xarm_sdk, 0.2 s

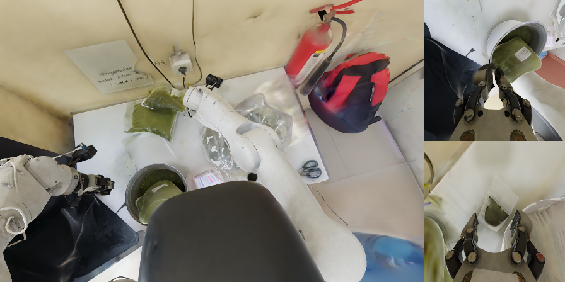R 607 -134 25, 32 -30 -90, -65 -76 2, 75. L 309 306 222, -10 -31 -95, -3 -95 31, 0. Camera 175 -18 951, 27 -7 -96, -25 -97 0
right.set_servo_cartesian([607.0, -133.7, 24.6, 178.6, -26.0, -39.6])
right.set_gripper_position(533)
left.set_servo_cartesian([309.3, 305.5, 221.6, 161.9, 5.1, -3.2])
left.set_gripper_position(0)

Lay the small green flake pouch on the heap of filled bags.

right.set_servo_cartesian([606.1, -134.0, 18.7, 178.5, -25.9, -39.6])
right.set_gripper_position(534)
left.set_servo_cartesian([309.1, 305.5, 221.7, 161.8, 5.1, -3.1])
